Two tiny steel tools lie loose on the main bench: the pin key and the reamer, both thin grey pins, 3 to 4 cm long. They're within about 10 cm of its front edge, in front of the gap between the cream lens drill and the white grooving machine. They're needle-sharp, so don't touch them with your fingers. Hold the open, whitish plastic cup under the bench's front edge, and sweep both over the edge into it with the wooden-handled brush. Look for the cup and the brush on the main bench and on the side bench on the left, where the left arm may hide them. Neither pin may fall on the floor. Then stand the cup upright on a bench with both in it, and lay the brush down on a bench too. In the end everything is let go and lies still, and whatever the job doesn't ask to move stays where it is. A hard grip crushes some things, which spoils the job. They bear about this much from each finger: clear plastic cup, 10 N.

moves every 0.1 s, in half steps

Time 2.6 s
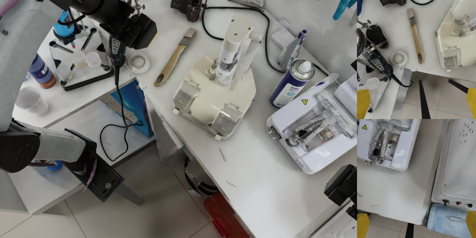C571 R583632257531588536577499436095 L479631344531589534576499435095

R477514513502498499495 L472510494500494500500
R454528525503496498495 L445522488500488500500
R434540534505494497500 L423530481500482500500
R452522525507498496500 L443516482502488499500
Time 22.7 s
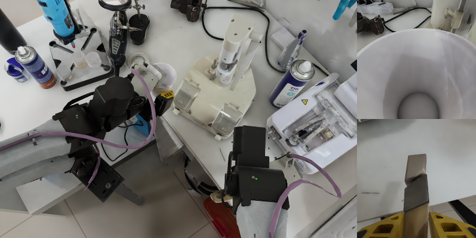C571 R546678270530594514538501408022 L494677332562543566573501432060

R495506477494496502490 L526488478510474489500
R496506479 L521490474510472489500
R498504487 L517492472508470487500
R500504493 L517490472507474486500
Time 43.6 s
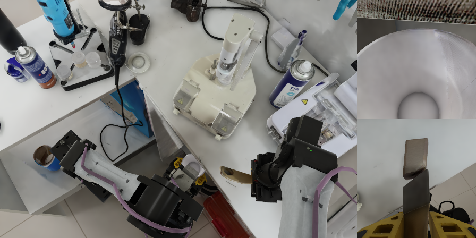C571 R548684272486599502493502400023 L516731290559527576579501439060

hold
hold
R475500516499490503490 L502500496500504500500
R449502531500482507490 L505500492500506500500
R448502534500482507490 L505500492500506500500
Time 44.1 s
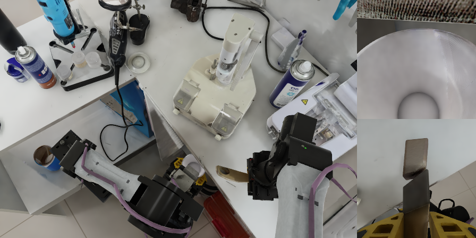C571 R544684274485599502498502400023 L517731290560527576578501438060

R436504542498478508490 L506500491498508501500
R433506544498478508490 L507500488497510499500
R441506538498480508490 L505500490497508499500
R438508541497480509490 L505502490497506499500
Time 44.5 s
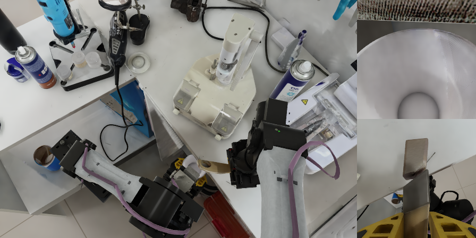C571 R534684279481598500510502401023 L517731290561527574577502436060

R435508543497480509490 L505500492
R444508539497482507490 L505500492
R436510537497480509490 L503502493
R436512537497480509490 L503502493
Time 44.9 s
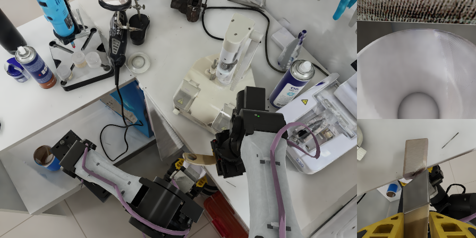C571 R526684285477597497520502402023 L517731289562527574576502435060

R441520531497482509490 L501502494
R449530521497486509490
R465534509497494507490
R474538508499496506490
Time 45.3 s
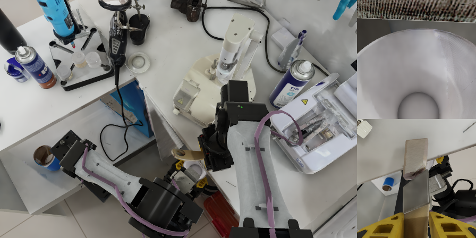C571 R519687287474596495526502404023 L518731288563527573576501435060

R472538501
R473540499
R471536500498500504490
R471536500499500506490
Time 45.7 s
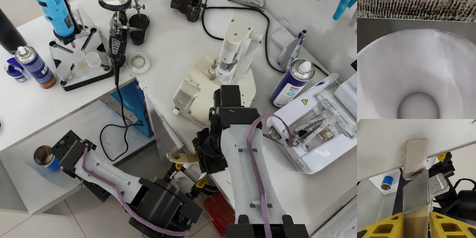C571 R516690286473596494527502404023 L517731288563527573576501435060

R468528499497500507490
R467522497497500509490
R466516499497498509490
R468516495495498508490
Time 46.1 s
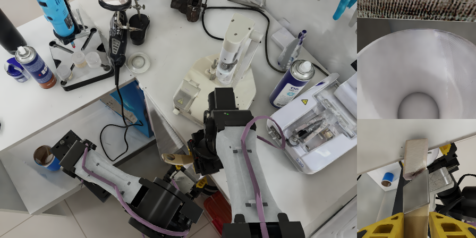C571 R513691286470595494526502404023 L517731288563527573576501435060

R467516493496498505490
R468516492
R468516492
R468514492
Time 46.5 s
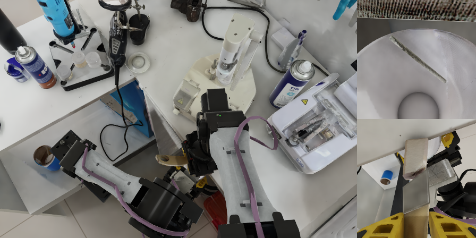C571 R509692285469595493527502404023 L517731288563527573576501435060

R467514490498500504490
R466512489496500505490
R475492490496500505490
R483472492
